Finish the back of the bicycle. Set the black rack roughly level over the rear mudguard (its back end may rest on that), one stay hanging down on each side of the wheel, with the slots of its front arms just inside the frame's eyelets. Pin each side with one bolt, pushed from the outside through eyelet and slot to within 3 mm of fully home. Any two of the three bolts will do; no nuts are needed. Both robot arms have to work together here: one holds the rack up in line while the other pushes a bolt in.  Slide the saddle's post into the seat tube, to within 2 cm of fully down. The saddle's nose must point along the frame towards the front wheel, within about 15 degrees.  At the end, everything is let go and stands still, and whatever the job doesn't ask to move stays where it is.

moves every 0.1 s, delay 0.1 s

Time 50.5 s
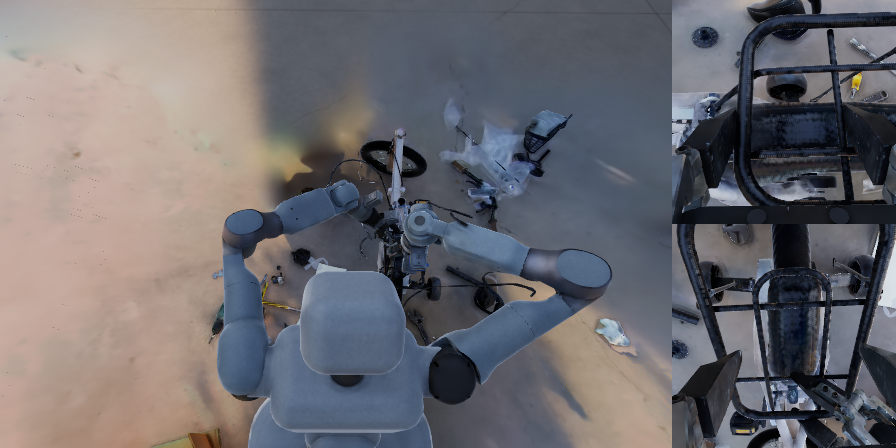C559 R556779385501598518400500507079e631684325 L560793409571569485493486401067e436716369

R502500502
hold
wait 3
R501509502
R501517503499500500500
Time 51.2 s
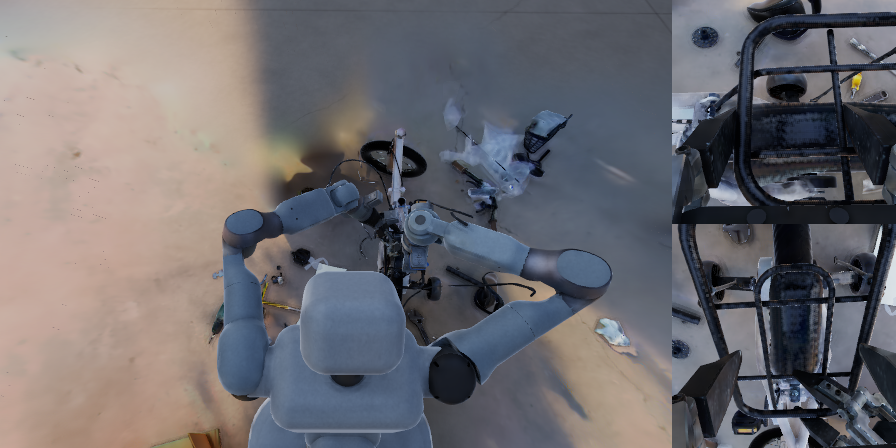C559 R557779386501598518400500508079e631684325 L560793409571569485493486401067e436716369

R500518500
R500514501499500500495
R500512502499500500495e496496505
R499511501e496495505
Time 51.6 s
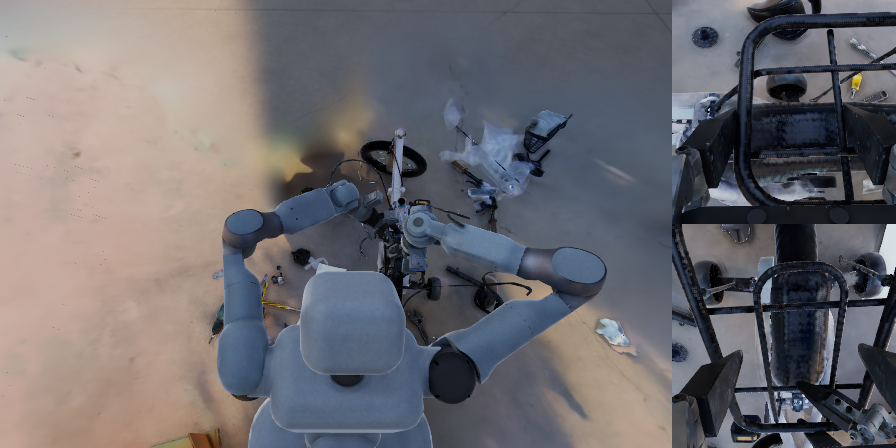C559 R557786386502599517400500508077e630685327 L560793409571569485493486401067e436716369

R500508502
R500506501
R499507500
R499508501
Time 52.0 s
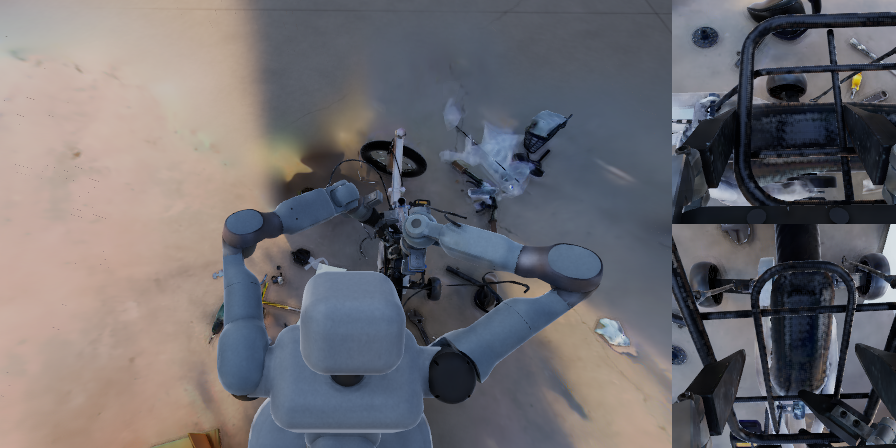C559 R558788387502599517400501508075e629685328 L560793409571569485493486401067e436716369

R499508500
R499504500499500500460
R498502499499500500460
R498501500500500500460
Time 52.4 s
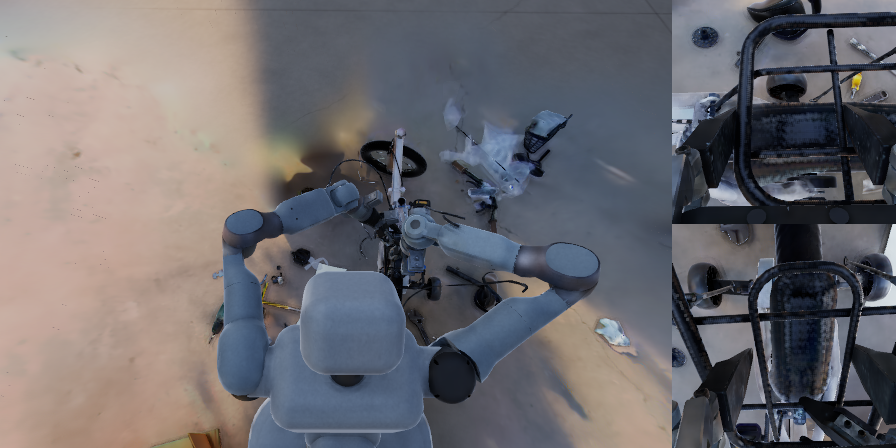C559 R558790387502599516400500508063e629685329 L560793409571569485493486401067e436716369

R500501500500500500460
R500501500500500500460
R500501500500500500460
hold
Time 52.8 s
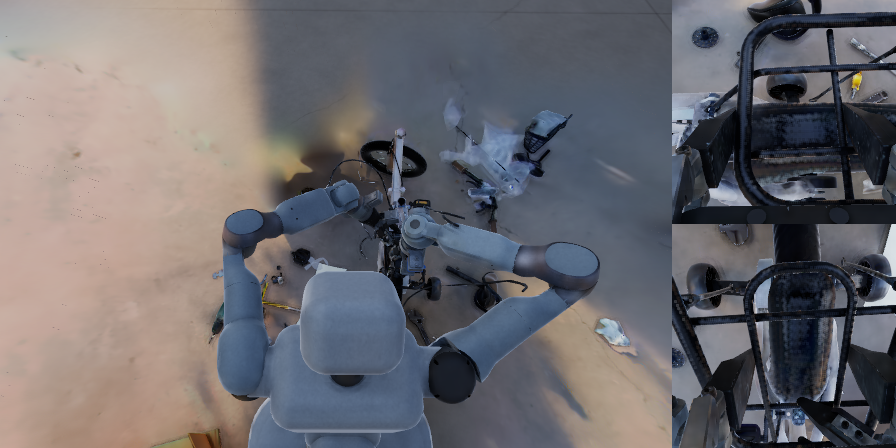C559 R557791387502599516400500508060e628685330 L560793409571569485493486401067e436716369

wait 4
R500499500 L500500500500501500516
R500499501 L500500500500501500516
L500500501500500501514
R499498502 L499503501500500501505
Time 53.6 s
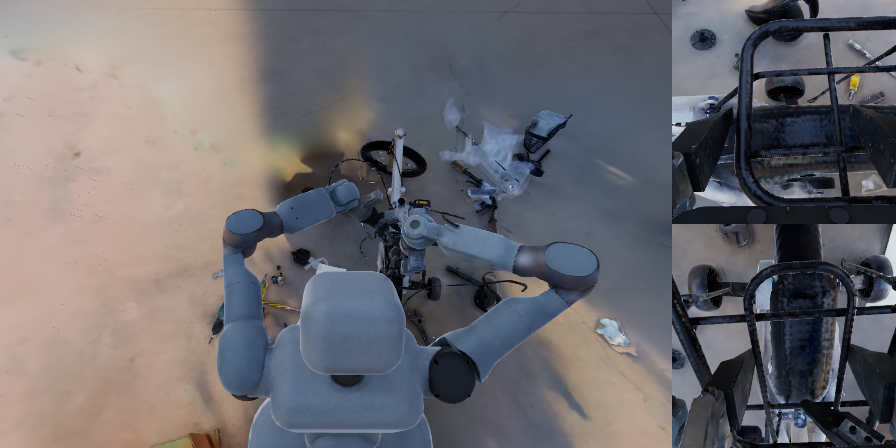C559 R558791387502599516400501509060e628685330 L561792408571569484492485401079e436716369

R498498501 L488492503
R498498501 L477483505
R498498501 L478483507
R499498501 L476494498503504502500
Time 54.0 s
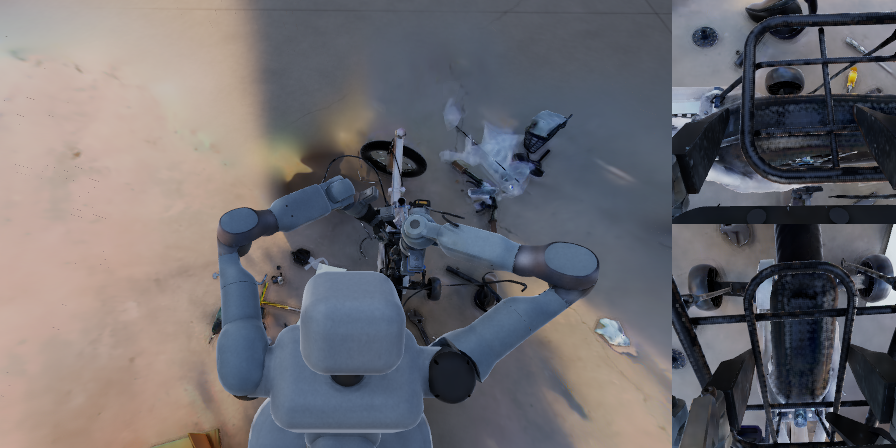C559 R558791387502599516400501509060e628685330 L555788410571569485493486401081e432713369

R499498501 L470503489504509504500
R499498501 L473504493504507504500
L475508492505507504500
L472513486506510504500
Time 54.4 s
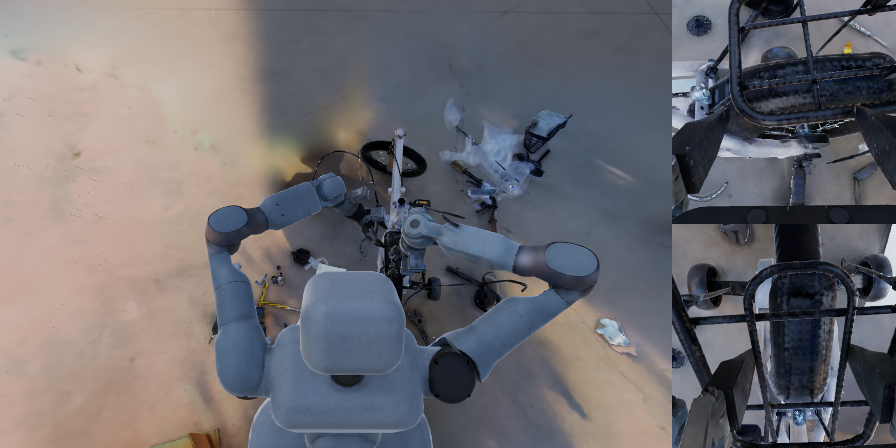C559 R557791387502599516400501508060e628685330 L546788407566573482484491402081e426709367

L468516485506510505500
L469515486506510505500
L469514484506511504500e482500493
L468515485506510504500e480502492
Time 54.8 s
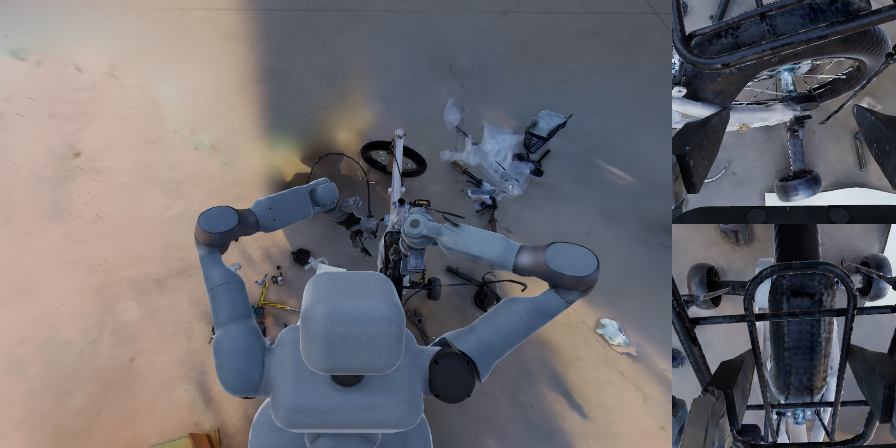C559 R557791388502599516400500508060e628685330 L534793402559578480469498405081e421706365

L470516485507510504500
L471516483507510504500
L470516483507510504500
L469518484508510505493
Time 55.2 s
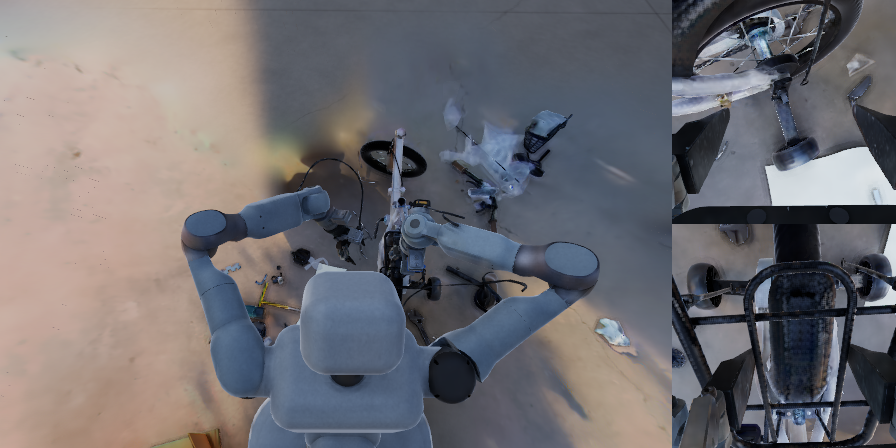C559 R557791388502599516400500508060e628685330 L522799396552583480456506410081e413706362

L470518484508509505493
L470518483508509504495e480501489
L471520483508509505460e481503488
L474522481508509505460
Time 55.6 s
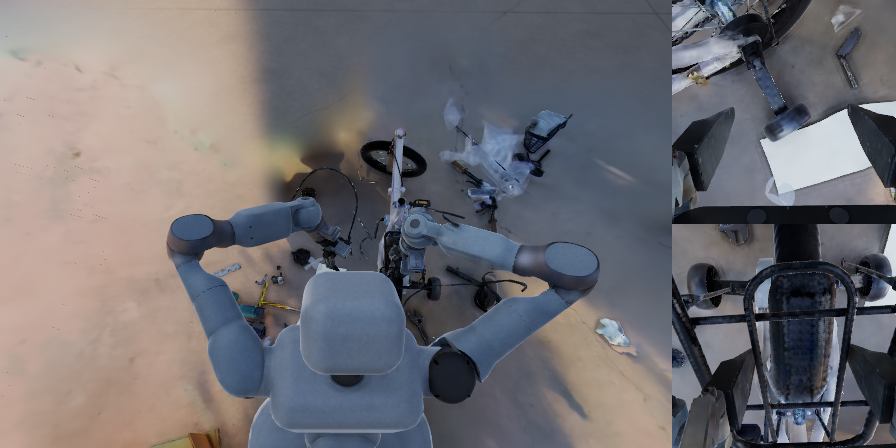C559 R557791388502599516400500508060e628685330 L510807391544589485444514418070e406704358

L474522481508509505469
L482514487504505503488
L485514488504504503485
L480520489508506505487
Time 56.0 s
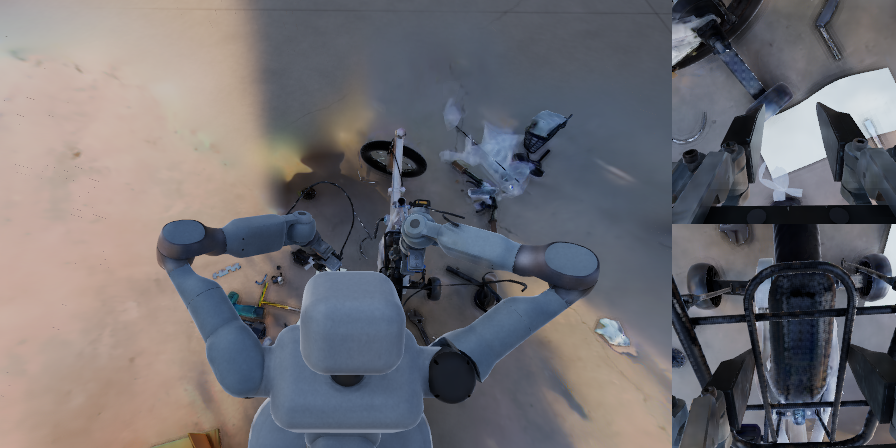C559 R557791388502599516400500508060e628685330 L502814385537592490435518426033e401705355

L474525483508507507491
L476526481509507507500
L478526482509506507500e493508495
L479527481508506507500e494510496
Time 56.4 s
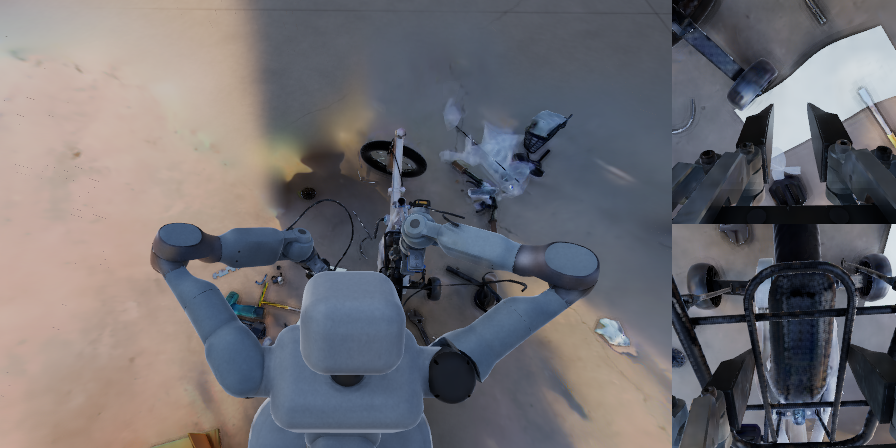C559 R557791388502599516400500508060e628685330 L493823380528596500427522435022e399705353

L481529481508506507500
L481530481508506508500
L483528481508505508500
L485528482508505509500
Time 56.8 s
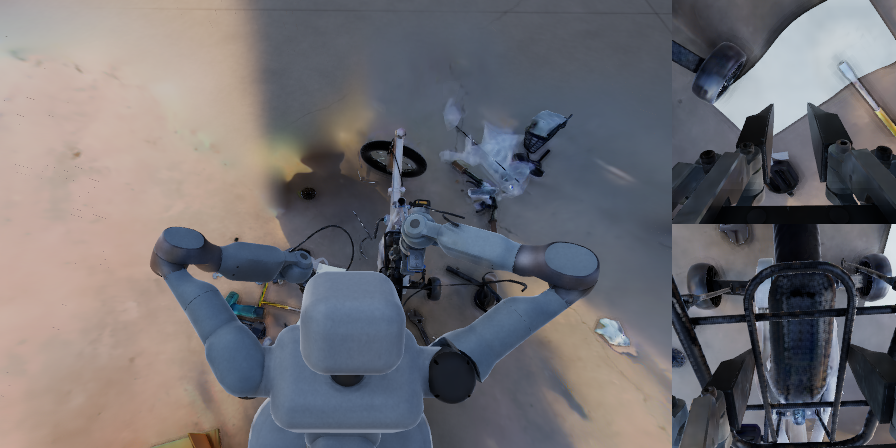C559 R557791388502599516400500508060e628685330 L485834375519598511420522444022e399709353

L484530482508505510500
L486528483507505509500e513520507
L485528483507504509500e514525506
L485530483509504510500
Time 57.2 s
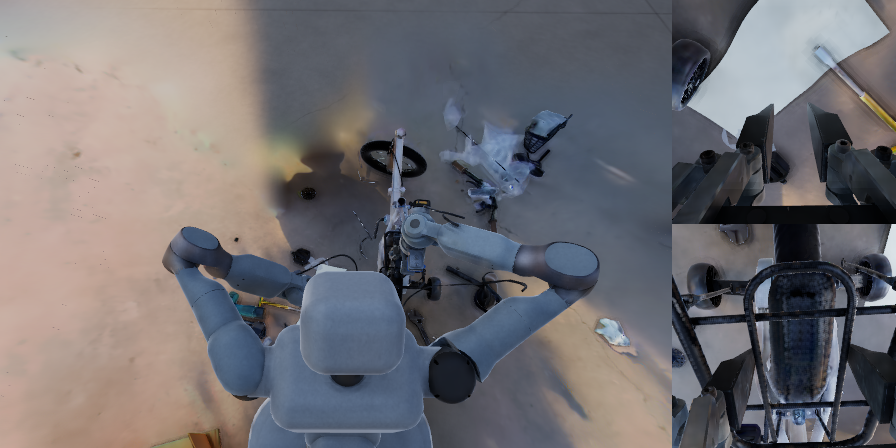C559 R557791388502599516400500508060e628685330 L479845370507597523414518452022e404716356

L487528482507504509500
L486527483507504510500
L485527488508502510500
L486527484506500509500e484566461
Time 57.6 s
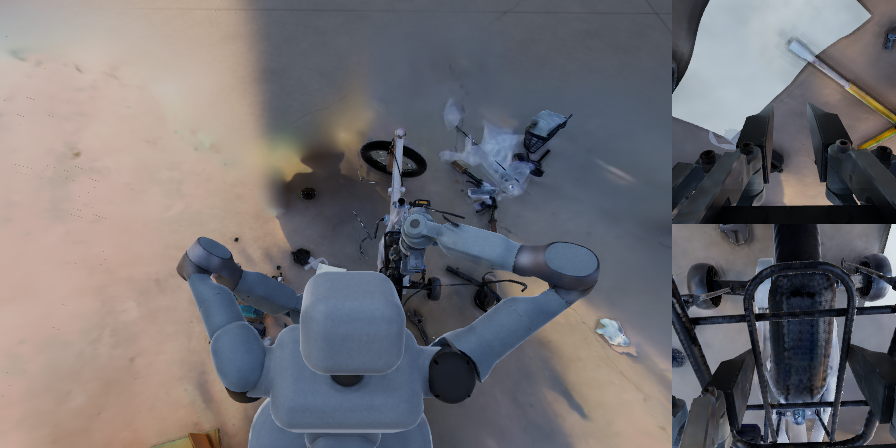C559 R557791388502599516400500508060e628685330 L474855365496593536409511461022e407730355

L492518487502499505500
L494513493502500504500
L493511497504501505500e501522487
L494513493503501505500e501524484
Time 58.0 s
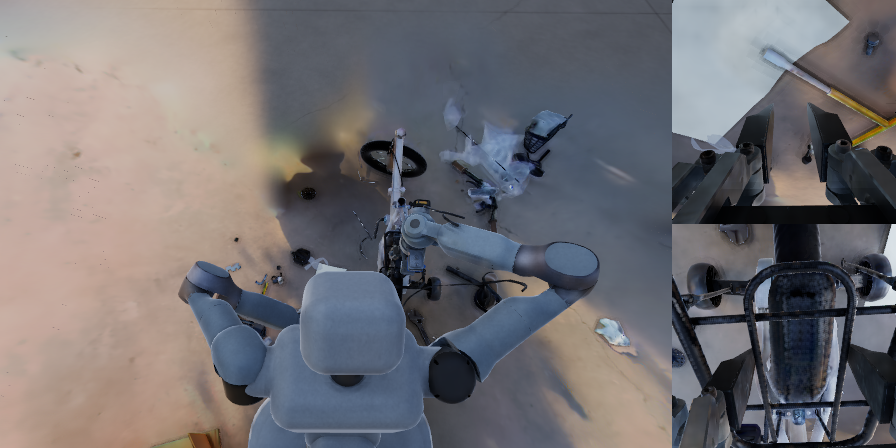C559 R557791388502599516400500508060e628685330 L471862361488590541408506462022e405746346

L494512492502500504500
L494509496503500503500
L496507497503500503500e498515486
L495507496502500503500e496517483
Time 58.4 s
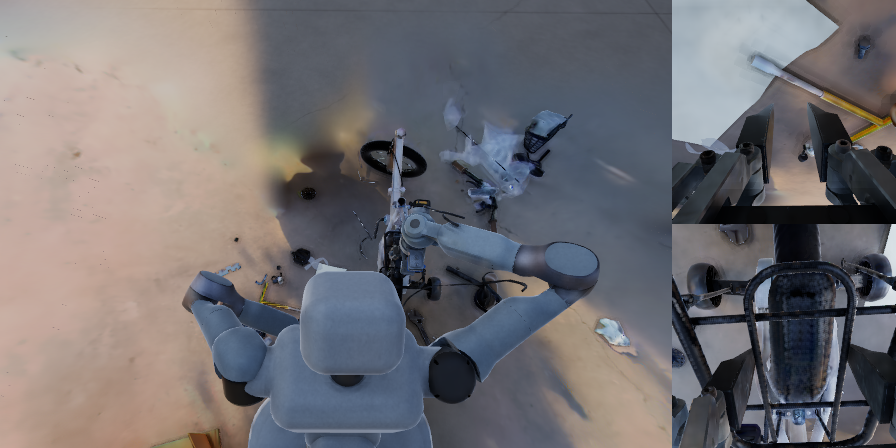C559 R557791388502599516400500508060e628685330 L470865359484588545407503463022e406753341

L495508496501500502500
L494507497501500503500
L496504499e498509490
L500502499e497507490
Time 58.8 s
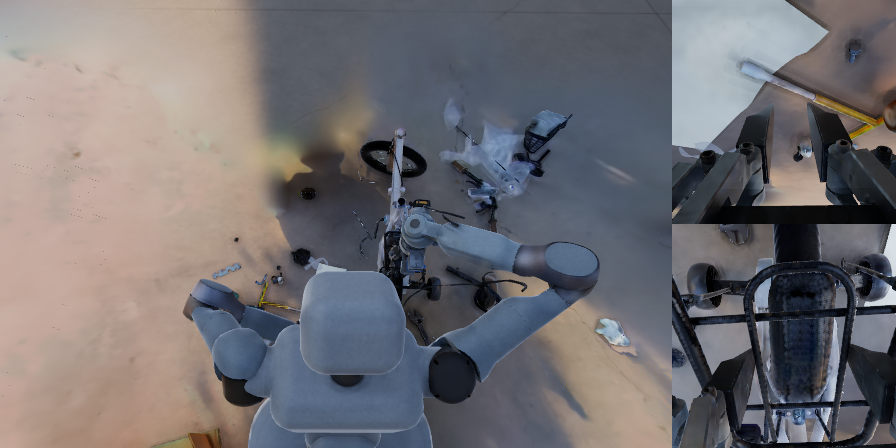C559 R557791388502599516400500508060e628685330 L468868358482586547407500464022e405757337

L498502499
L498501500
L498500500
L498500500
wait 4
L488509497500498500500
L476518494500497500500
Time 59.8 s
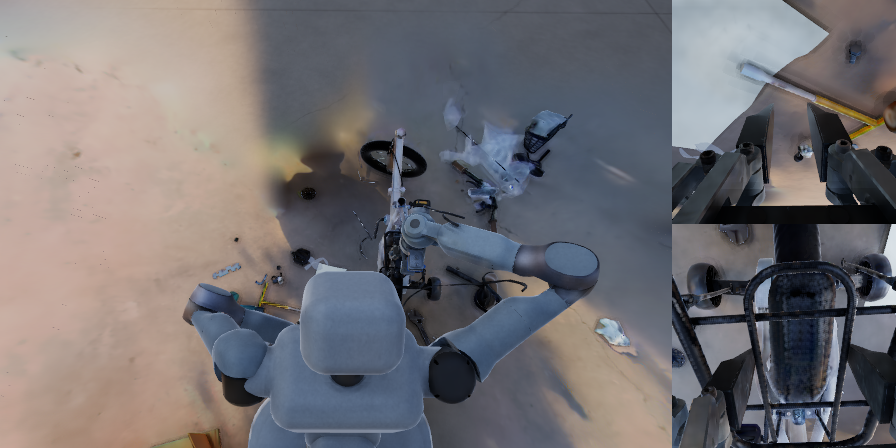C559 R557791388502599516400500508060e628685330 L468868358481586547407500463022e404759334

L475518493500496500500e483509471
L478516493500497500500e483511467
L482516493500497500500
L482514495500497501500
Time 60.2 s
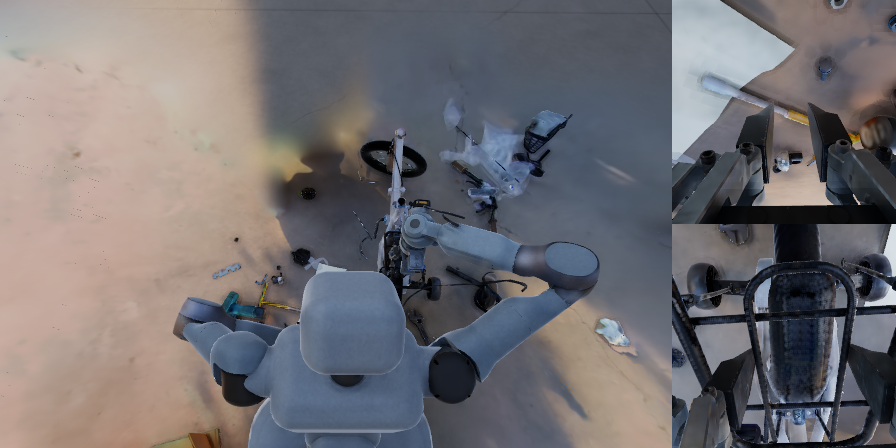C559 R557791388502599516400500508060e628685330 L459875355480586547409500460022e398762325

L487511497500497500500e492507477
L490507498e491508474
L493508497
L497508499
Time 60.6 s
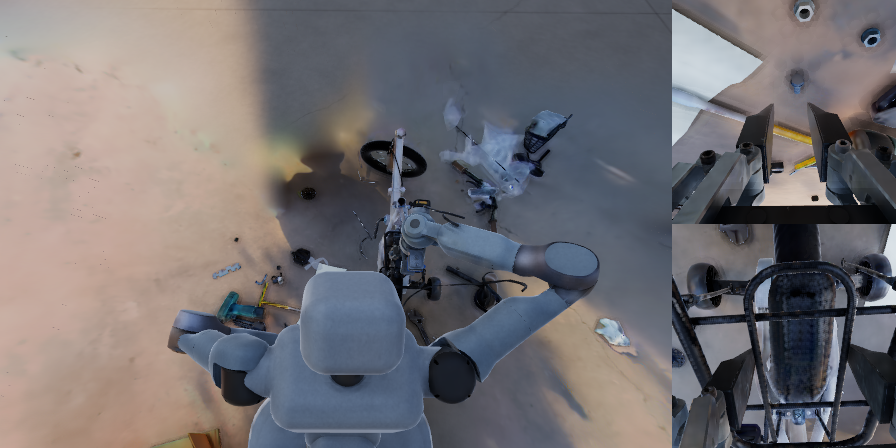C559 R557791388502599516400500508060e628685330 L454879354478586546410500457022e396764317

L497508500e499508483
L498508499e499509479
L496508498
L496507499500498500500
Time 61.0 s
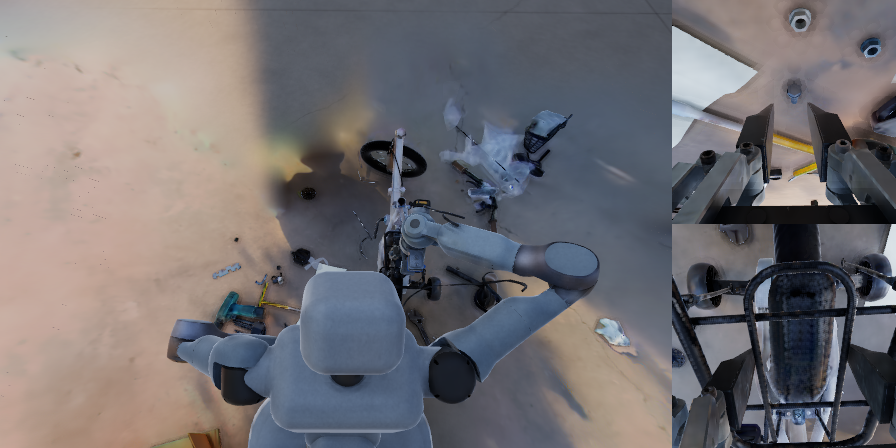C559 R557791388502599516400500508060e628685330 L453882354478586546410500457022e395767312

L498505500
L501503500e500505488
L503501500e500505489
hold
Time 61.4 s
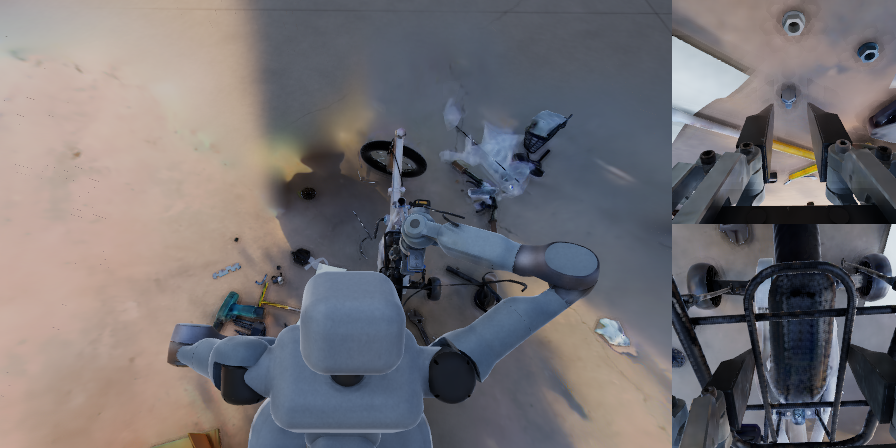C559 R557791388502599516400500508060e628685330 L452884354477586546410500456022e395768309

hold
hold
L499504503
L498508505
L498508505
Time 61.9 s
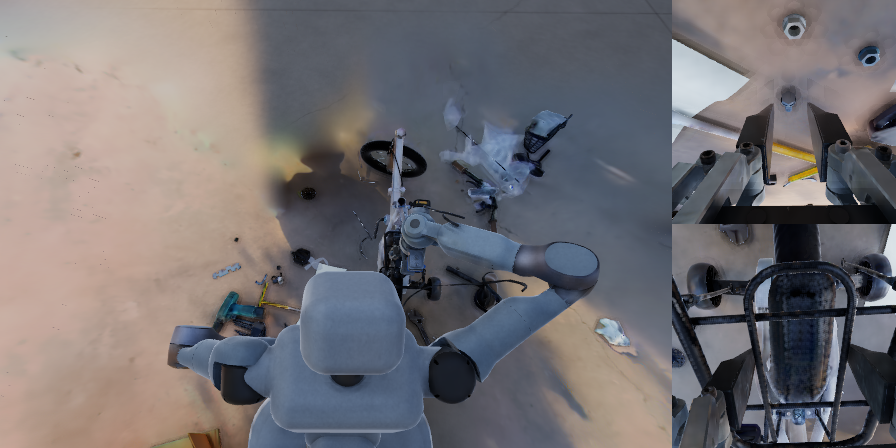C559 R557791388502599516400500508060e628685330 L451885355477586546410500455022e395769308

L499507504e502506488
L500506503e502507485
L499507502
L500506503
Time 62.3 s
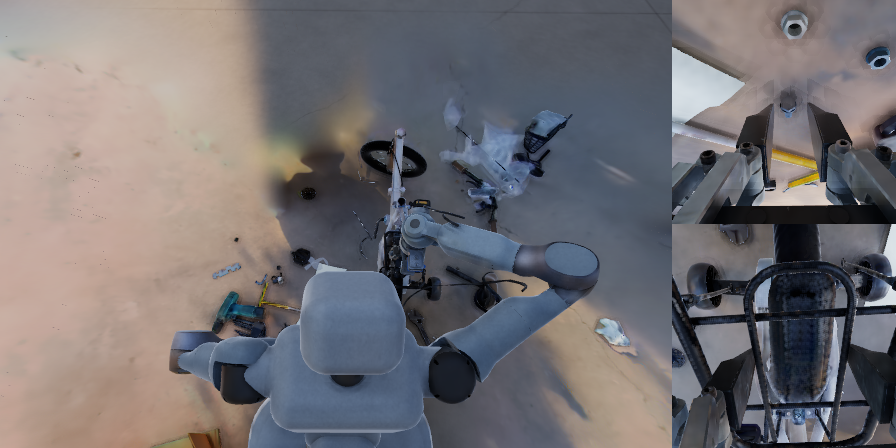C559 R557791388502599516400500508060e628685330 L451887356477586546410500455022e396770305

L499505503
L500503501e501504493
Le501503493
L502501499499499500477
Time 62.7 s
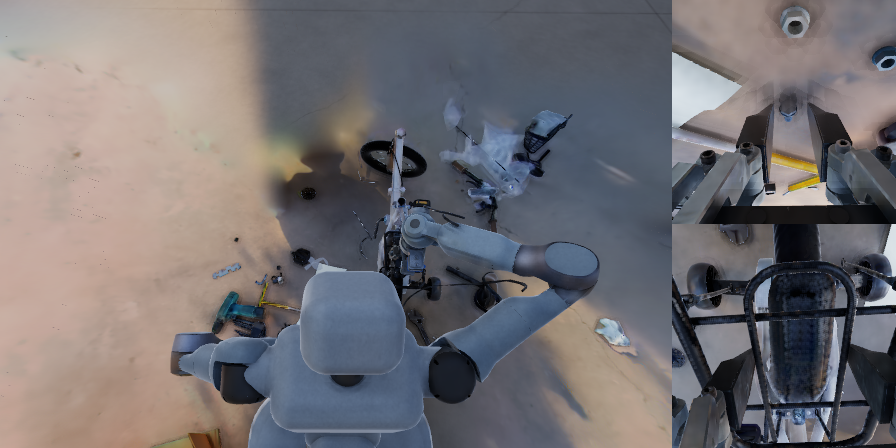C559 R557791388502599516400500508060e628685330 L450889357477586546410500455022e397771304

L502500500499500500477
L502500500500500499487
L501500501500500499490
L499500500500500500490
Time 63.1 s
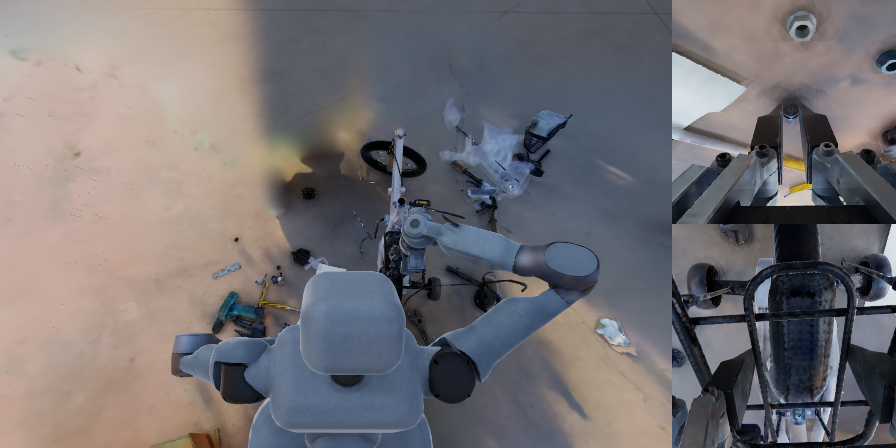C559 R557791388502599516400500508060e628685330 L451889357478586545411500455011e397771304

L499500500500500500490
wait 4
L500485500
L500471500
L504461505505505498490
L506459507509510497490
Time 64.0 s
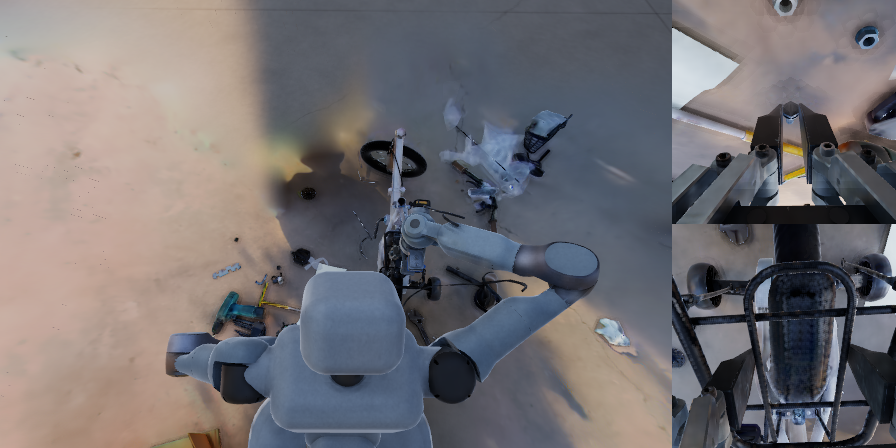C559 R557791388502599516400500508060e628685330 L450882357478586547410501456011e393768303

L503459504510512496490e473477480
L505459505512514495490e473474477
L504459505512514496490
L505460505511514496490
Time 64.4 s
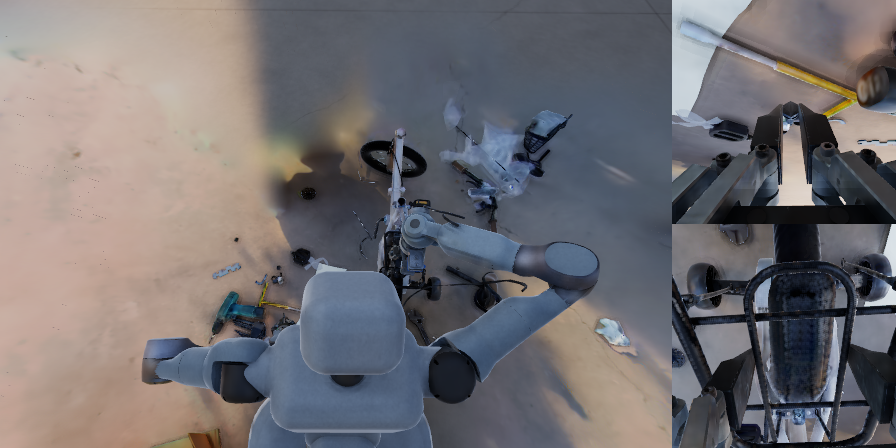C559 R557791388502599516400500508060e628685330 L451865361492577563404511474011e383758297

L508460507511514497490
L507460508511514498490e483473486
L512461511511515497490e485475487
L511463512511515498490
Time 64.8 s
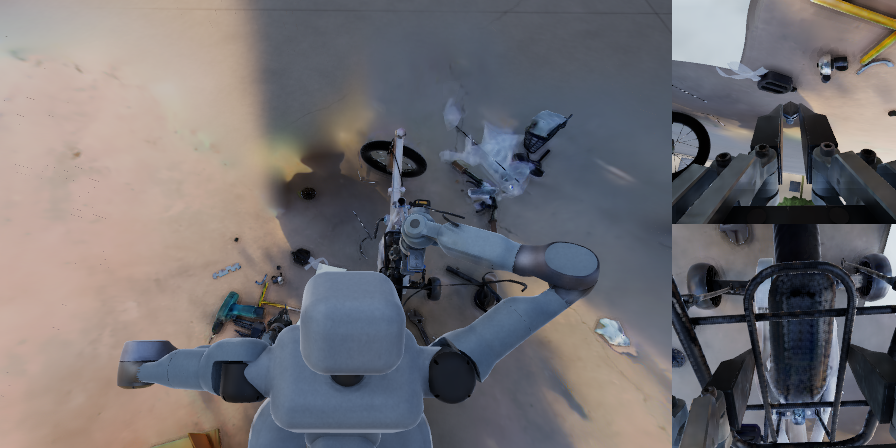C559 R557791388502599516400500508060e628685330 L454848365510565575402517498011e375746293

L516465516511515499490
L519466518511515500490
L522467520511515500490
L523469521511515500490
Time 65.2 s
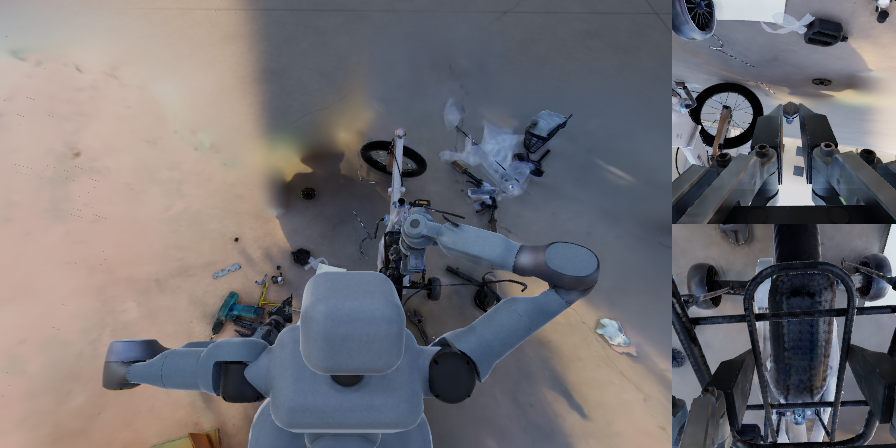C559 R557791388502599516400500508060e628685330 L461834371528553580404517523011e371738292

L525471524511516501490
L526473525511516502490e500500501
L526474527511515503490e502504503
L527476526511515503490
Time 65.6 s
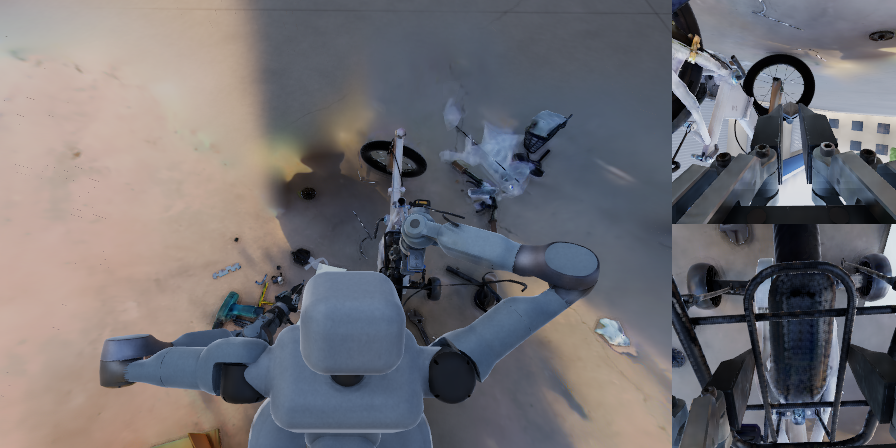C559 R557791388502599516400500508060e628685330 L472822379547541578412510547011e371736293

L528478525510514503490
L525481524509512504490
L521485519507509503490
L521485519507509503490
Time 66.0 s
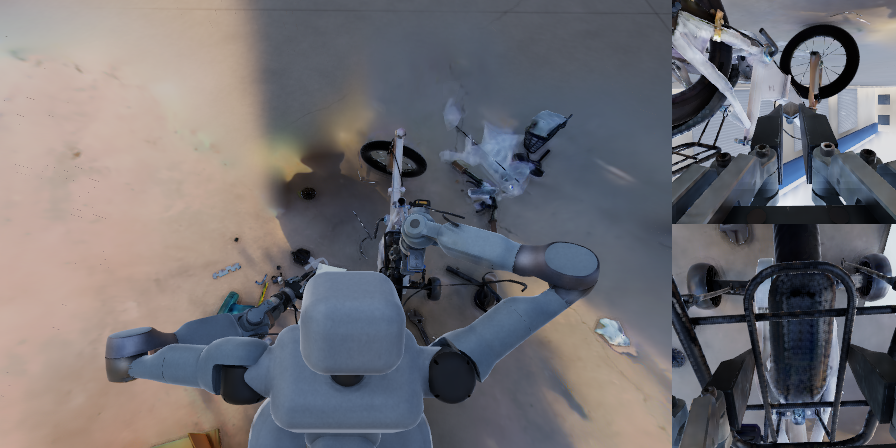C559 R557791388502599516400500508060e628685330 L483814388560534573423499564011e372738297

L525485519507511504490
L522485519507510503490
L522486519507510504490
L525488520507510506490
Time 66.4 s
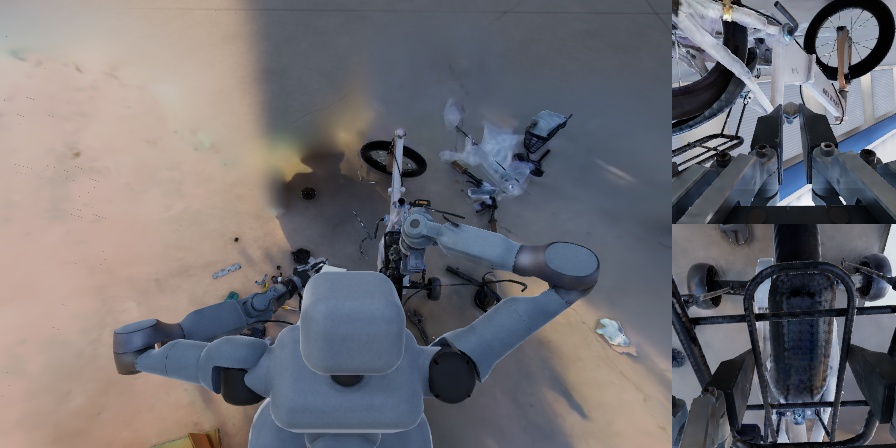C559 R557791388502599516400500508060e628685330 L492809394569531566434489574011e374741302

L524485520506509505490
L525486519506509505490
L526487520507510506490e513512519
L525488518507509505490e513511518
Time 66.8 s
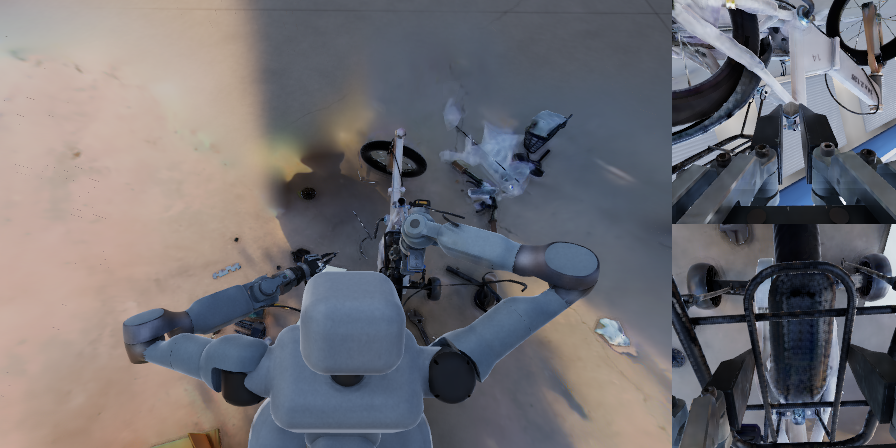C559 R557791388502599516400500508060e628685330 L502804401575532558447477582011e378744310

L525489519507508506490
L528491518506509507490
L529490517506509506490
L528493517506509507490
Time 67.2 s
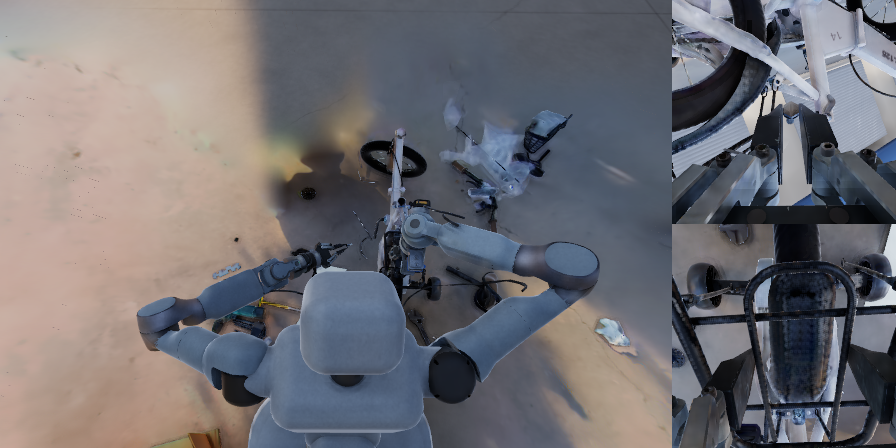C559 R557790388502599516400500508060e628685330 L513800407580534550461466585011e384748319

L531496515506509508490
L529495514506508507490
L530498513506507508490e521492534
L531502512506507509490e523487537
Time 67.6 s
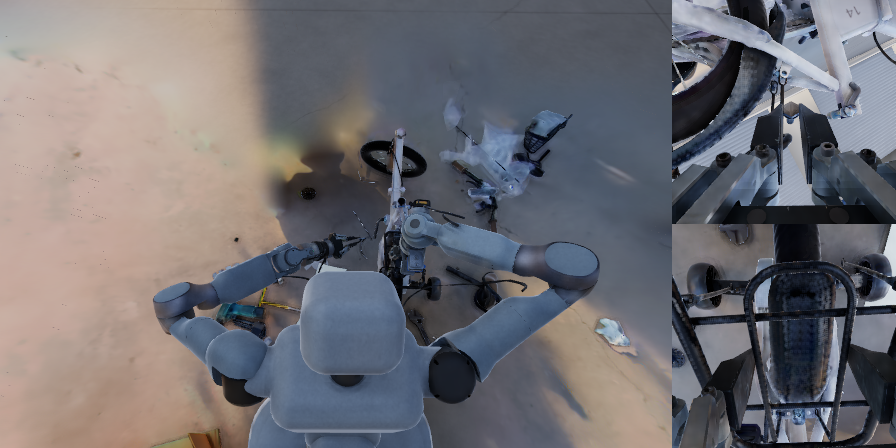C559 R557790388502599516400500508060e628685330 L525799413581539543475455586011e391748330

L531501510506507509490
L518501507503504506490
L514502505502503504490
L515504504503504504490e513484521
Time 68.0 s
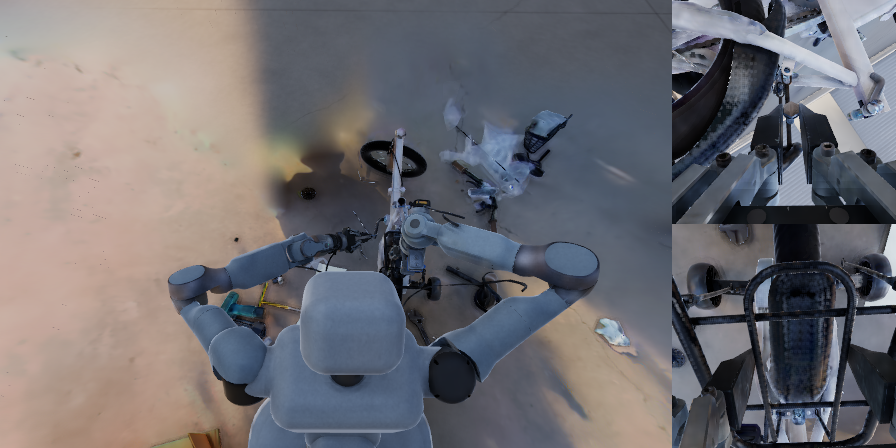C559 R557790388502599516400500508060e628685330 L535799416581544540487448584011e399745341

L517503503503504504490e514480524
L512502504503503504490
L510502504502502503490
L509502503501502503490e510487513
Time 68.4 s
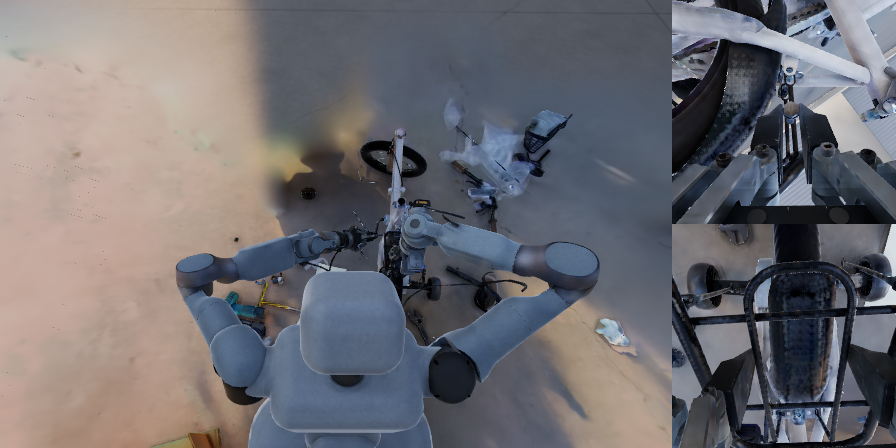C559 R557790388502599516400500508060e628685330 L540800417580547537494445583011e403740348

L508501502501502503490e509483515
L507501503502502502490
L508502502502501502490
L507502501e508488510
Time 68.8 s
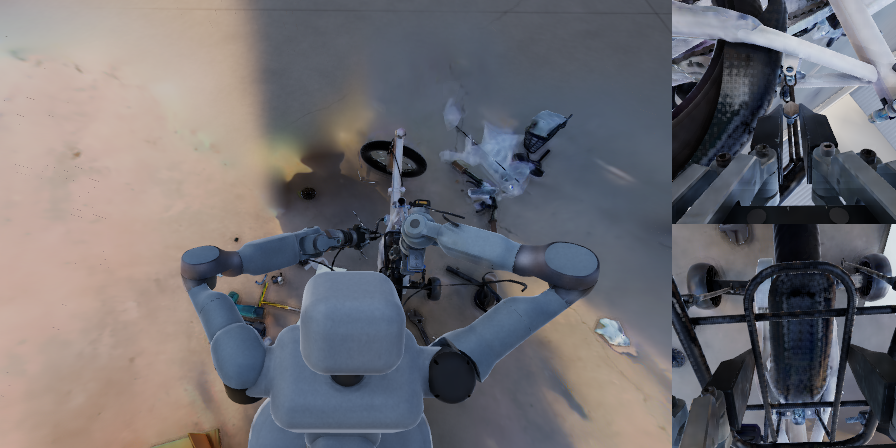C559 R557790388502599516400500508060e628685330 L543801418579549536497443582011e406736352

L505499500e506488509
hold
hold
hold
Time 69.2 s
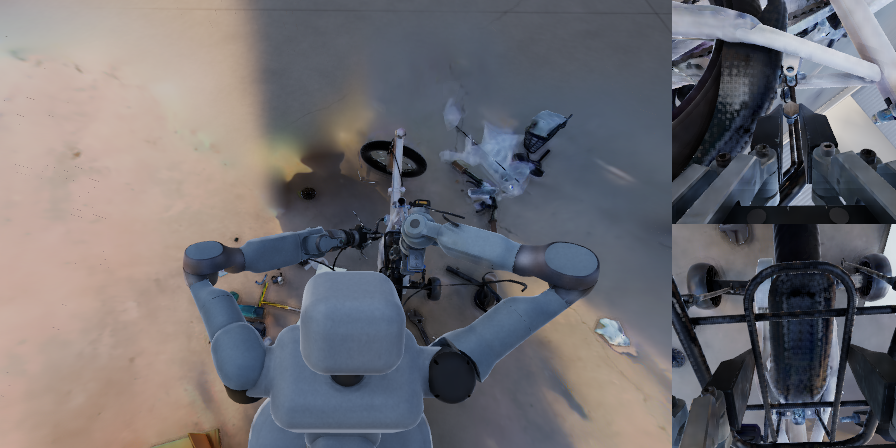C559 R557790388502599516400500508060e628685330 L544801418579550537498443582011e408733355

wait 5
R500501499 L500507506502499505490
L499514512504498509490
L500514512504498509490
L498513511503498507490e513485512
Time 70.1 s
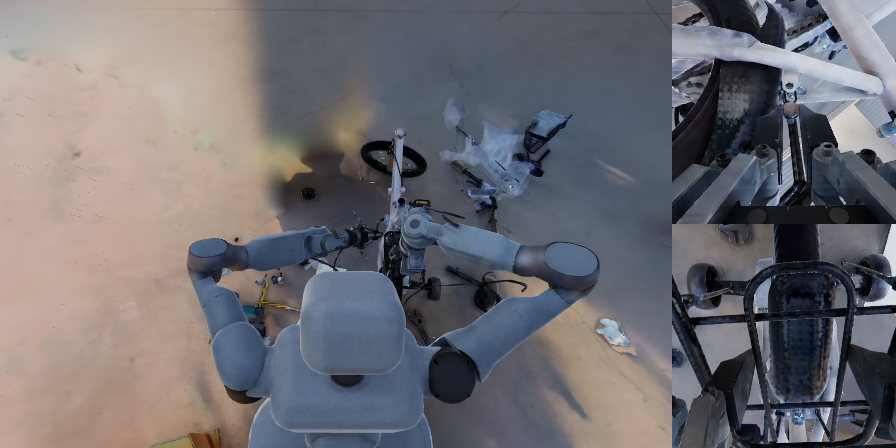C559 R557791387502599516400500508060e628685330 L545804421574554540501440580011e411732357

L498510509503498506490e513483512
L498506505502499504490
L499505504502499503490
L499507505502499504490
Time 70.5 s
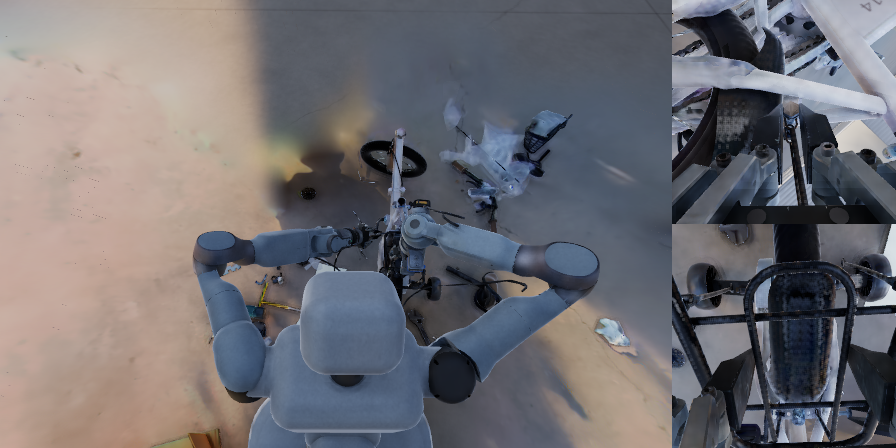C559 R557791387502599516400500508060e628685330 L544807424569558543503437578011e415728360

L501507505502499504490e511489508
L501505505501499503490e511487508
L502503502
L504501501
